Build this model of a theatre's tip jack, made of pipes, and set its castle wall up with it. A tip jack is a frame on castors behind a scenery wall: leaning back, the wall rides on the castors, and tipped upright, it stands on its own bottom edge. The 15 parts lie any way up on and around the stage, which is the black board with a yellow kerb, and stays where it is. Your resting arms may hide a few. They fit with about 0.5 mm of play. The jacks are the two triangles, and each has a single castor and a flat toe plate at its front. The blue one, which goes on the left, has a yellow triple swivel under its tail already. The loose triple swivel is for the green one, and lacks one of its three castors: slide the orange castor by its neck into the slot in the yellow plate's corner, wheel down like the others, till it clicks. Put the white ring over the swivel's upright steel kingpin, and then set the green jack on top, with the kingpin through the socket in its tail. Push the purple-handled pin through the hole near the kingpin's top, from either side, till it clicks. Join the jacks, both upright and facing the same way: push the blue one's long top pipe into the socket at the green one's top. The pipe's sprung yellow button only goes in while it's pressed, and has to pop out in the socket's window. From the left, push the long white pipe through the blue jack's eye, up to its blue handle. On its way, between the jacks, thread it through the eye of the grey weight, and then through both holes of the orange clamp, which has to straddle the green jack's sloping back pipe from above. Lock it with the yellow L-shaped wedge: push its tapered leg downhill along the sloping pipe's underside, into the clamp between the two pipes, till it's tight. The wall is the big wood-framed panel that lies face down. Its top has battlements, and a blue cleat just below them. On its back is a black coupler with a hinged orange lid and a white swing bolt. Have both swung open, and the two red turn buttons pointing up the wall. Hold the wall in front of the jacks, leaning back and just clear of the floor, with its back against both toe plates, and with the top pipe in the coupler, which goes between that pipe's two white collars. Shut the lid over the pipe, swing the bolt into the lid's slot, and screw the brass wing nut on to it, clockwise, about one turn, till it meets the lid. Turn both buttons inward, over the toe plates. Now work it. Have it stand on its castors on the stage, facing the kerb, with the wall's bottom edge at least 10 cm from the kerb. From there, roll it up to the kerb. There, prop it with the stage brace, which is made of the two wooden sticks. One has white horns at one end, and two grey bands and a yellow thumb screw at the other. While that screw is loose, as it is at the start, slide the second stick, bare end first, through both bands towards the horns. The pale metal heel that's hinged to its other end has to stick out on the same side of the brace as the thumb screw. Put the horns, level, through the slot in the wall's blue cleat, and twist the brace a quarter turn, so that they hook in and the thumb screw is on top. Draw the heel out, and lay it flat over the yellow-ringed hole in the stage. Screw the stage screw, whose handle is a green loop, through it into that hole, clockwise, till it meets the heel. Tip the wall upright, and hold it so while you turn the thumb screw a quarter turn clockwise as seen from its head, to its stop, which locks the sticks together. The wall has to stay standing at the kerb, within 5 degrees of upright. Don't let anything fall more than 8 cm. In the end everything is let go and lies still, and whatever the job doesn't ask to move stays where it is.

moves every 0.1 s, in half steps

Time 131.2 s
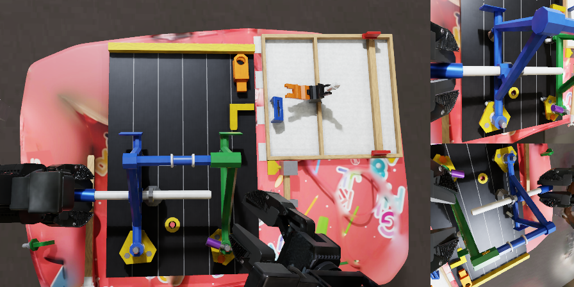C580 R521675252453577544531468590034e602622161 L460696258549587501503500400021e402627178

R559506519497530510500
R551506515496522506500
R551510519496524504500
R557512527496530508500
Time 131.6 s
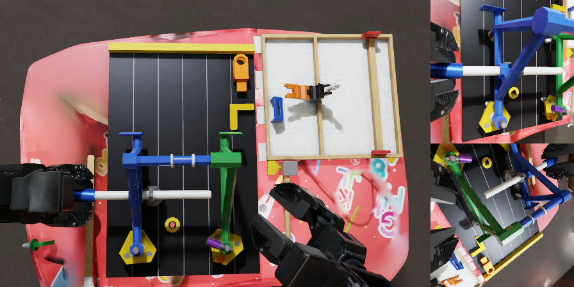C580 R531677256457575550549473583034e598622154 L460696258549587501503500400021e402627178

R547512520496524506500
R545512528496524506500
R548514540497530510500
R542512534498522506500
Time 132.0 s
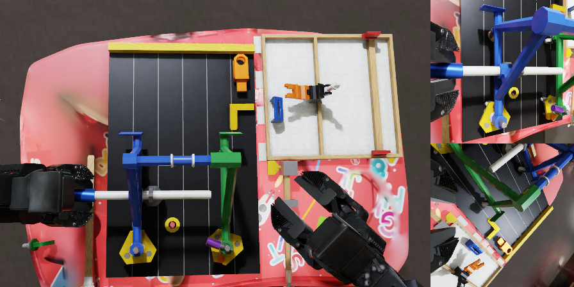C580 R540679262462574556565478573034e591625151 L460696258549587501503500400021e402627178

R530510537496524506500
R526512549495534510500
R519512559497538512500
R515512561497536510500
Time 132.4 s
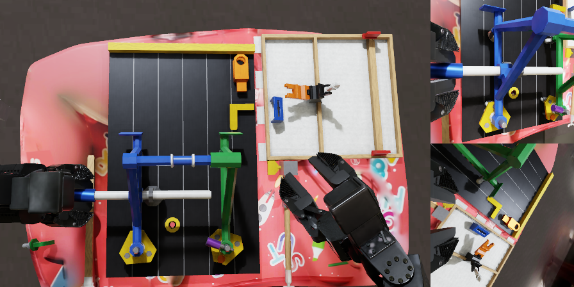C580 R545682272471574561582485556034e580632155 L460696258549587501503500400021e402627178

R505512562495536512500e443536557
R499512564495536512500e441532561
R493512562495536512505
R487514561495536512505
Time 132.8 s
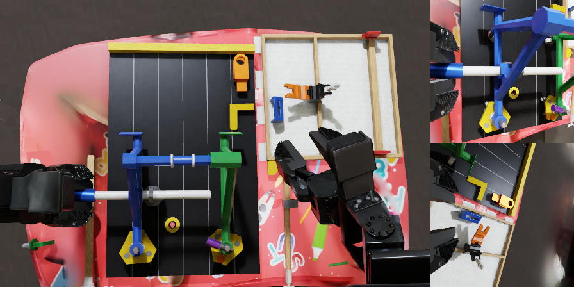C580 R545685285482574565594495532037e566638168 L460696258549587501503500400021e402627178

R479518559488530509500
R473520559482526503500e467508606
R461516560474518497500e491498637
R461516556468512494500
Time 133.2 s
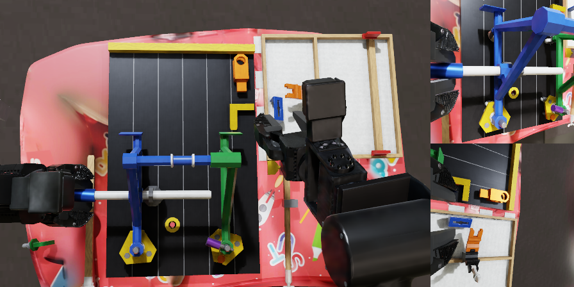C580 R538690295491584554599500516039e558639188 L460696258549587501503500400021e402627178

R476506539482506495500
R482510531482506495500
R469518526476508495500
R478514533478508495500
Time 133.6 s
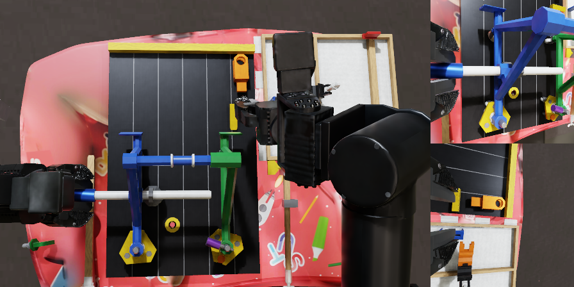C580 R532693301497591541599499511039e557634207 L460696258549587501503500400021e402627178

R487508521488504497500
R487510513490504497500
R479510511488504499500
R483506515488502499500
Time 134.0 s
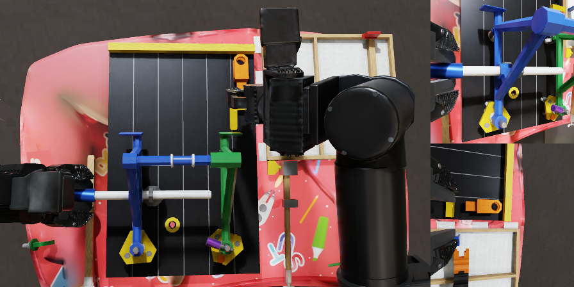C580 R529694304499594533600498508039e556630217 L460696258549587501503500400021e402627178

R487506513492502498500
R487504511494502498500
R486506507492500498500
R486504509492502498500
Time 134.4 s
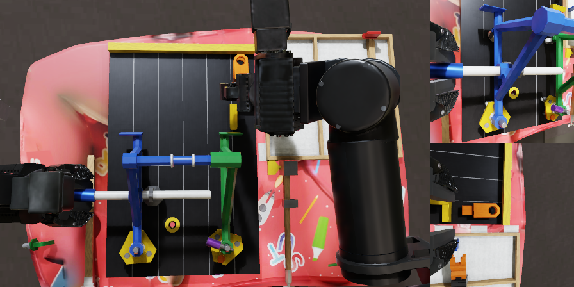C580 R526696306501596528600498506039e556626223 L460696258549587501503500400021e402627178

R486502509494502498500
R490502506
R494500502
Re510494509
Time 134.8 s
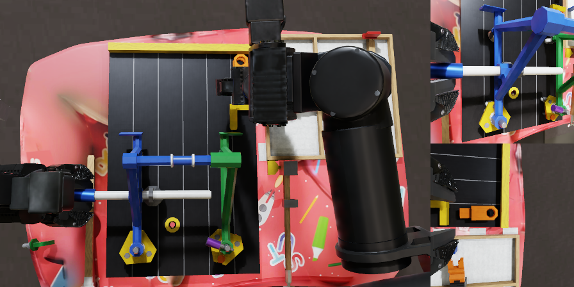C580 R525696307501597526600498506039e556624226 L460696258549587501503500400021e402627178

Re510494507
R506502502
hold
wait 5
R498518506
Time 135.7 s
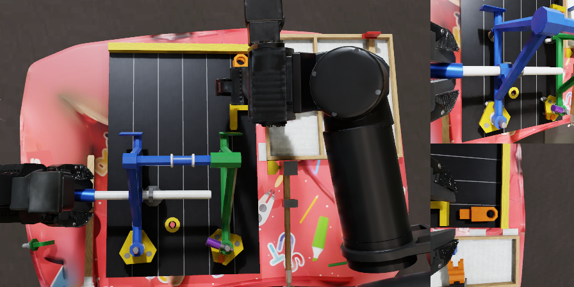C580 R525697307501597526600497506039e557623227 L460696258549587501503500400021e402627178

R499534510
R500526504
R500520502e519488515
R500520506e523486517
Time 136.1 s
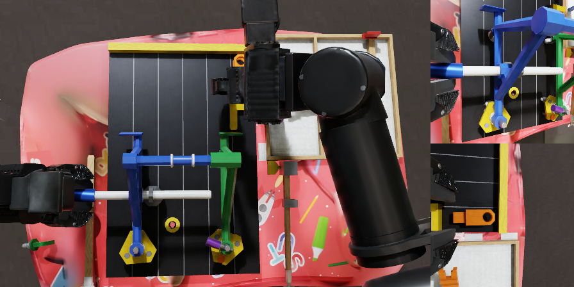C580 R524702309500597526600498506039e559622229 L460696258549587501503500400021e402627178

R508524504
R498518502
R498510500
R498508502e511488511
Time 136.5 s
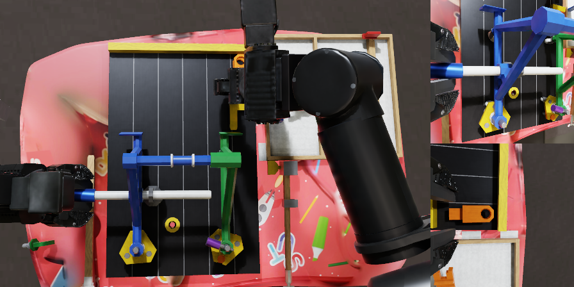C580 R524705309501597526600498506039e561620230 L460696258549587501503500400021e402627178

R498512502e513486513
R508516504
R500516502
R498508502498500500467
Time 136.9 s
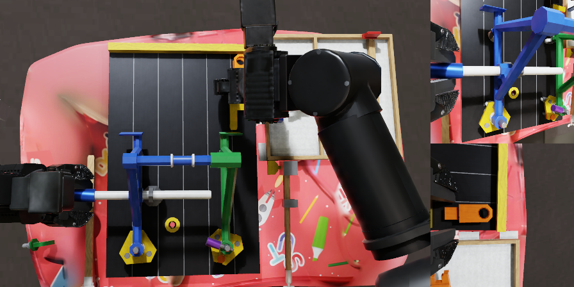C580 R525708310501597526600497506035e562619232 L460696258549587501503500400021e402627178

R496502500498500500467
R496500500500500500476
R498500496500500500489
R496500496500500502489
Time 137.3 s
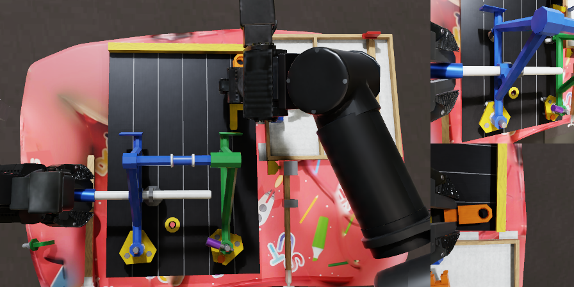C580 R525708310502597525600497506018e562618232 L460696258549587501503500400021e402627178

R496500498500500502489
hold
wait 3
R502460498496500508490
R506420496495502516490
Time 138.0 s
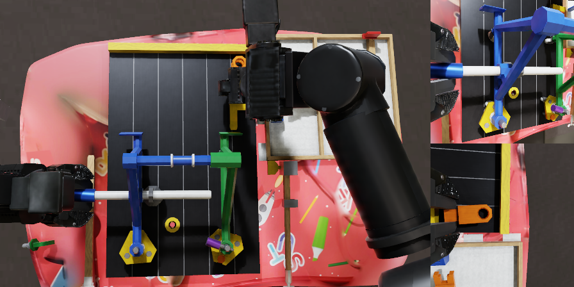C580 R524703309497597523600502506018e564619232 L460696258549587501503500400021e402627178

R518408495495504526490
R519422479492504534490
R530436464490504535490e577502476
R530440456492504536490e586500468
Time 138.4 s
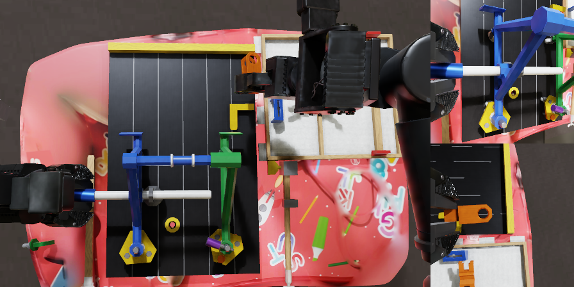C580 R528686303472594517596528502018e576619228 L460696258549587501503500400021e402627178

R537452446494504532490
R529458434494502534490
R525462437494504534490
R519464443494506534490e571498438
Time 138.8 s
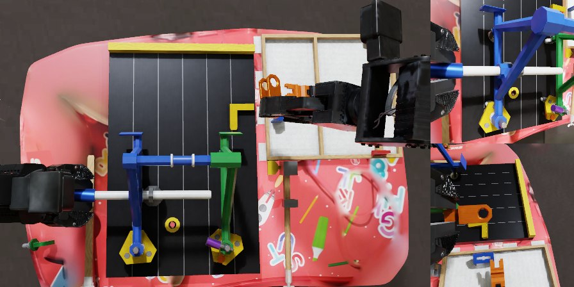C580 R532676291448584514585553497018e590622217 L460696258549587501503500400021e402627178

R506464452494508534490e563494445
R498468456492508532490
R482462459490510535490
R484460465488512533490
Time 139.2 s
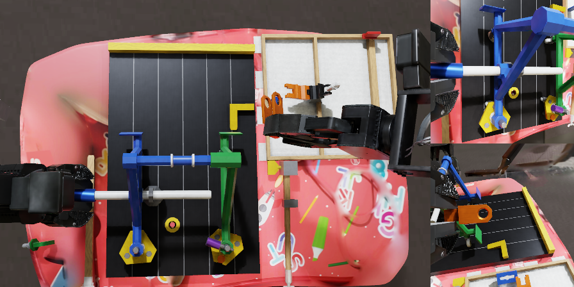C580 R531669283431571513570570489018e598622207 L460696258549587501503500400021e402627178

R486458461486512531490e530498454
R492458454483512529490e536492450
R495466442479510527490
R495470436477508529490
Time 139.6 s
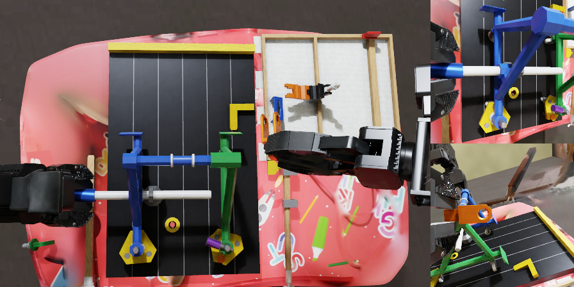C580 R528658272415552511548583472018e604621196 L460696258549587501503500400021e402627178

R497480436477510527490
R495486436475510525490
R487496439475510527490
R479506445477512527490
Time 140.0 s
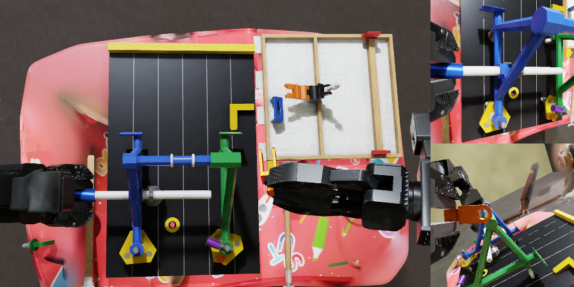C580 R527655261408538510530585456018e606622185 L460696258549587501503500400021e402627178

R468516454477512527490
R464518466479512523490e484512465
R471516477485508517490e493506478
R479522481491504510490
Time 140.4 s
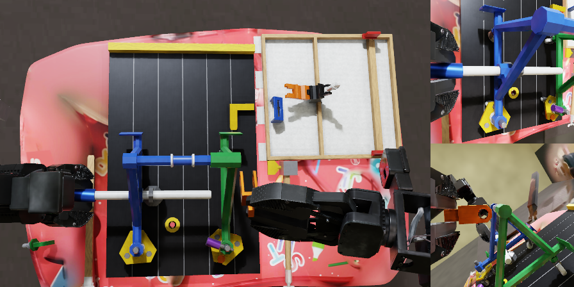C580 R520658254404523514511581443018e603624177 L460696258549587501503500400021e402627178

R483522487494504508490
R485522489494504506490
R488516493494502504490
R490512493496502504490
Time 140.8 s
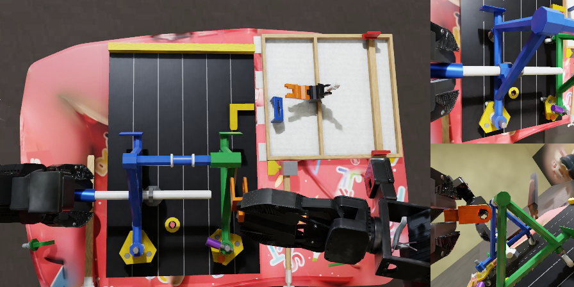C580 R517662253403520516507579439018e600627175 L460696258549587501503500400021e402627178

R490510495496502504490
R492512494496502504490
R492512494496502504490
R492510494e500500504
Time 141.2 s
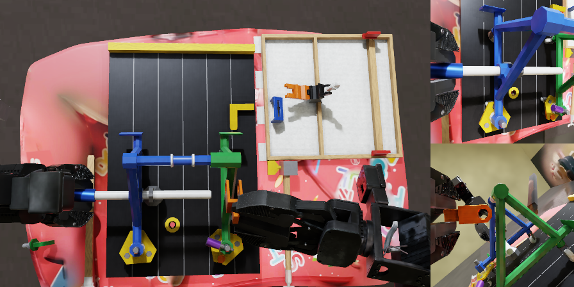C580 R516664252403518517503578437018e598628175 L460696258549587501503500400021e402627178

R494504496e504498504
R498502498
hold
hold
R500506498498498502490
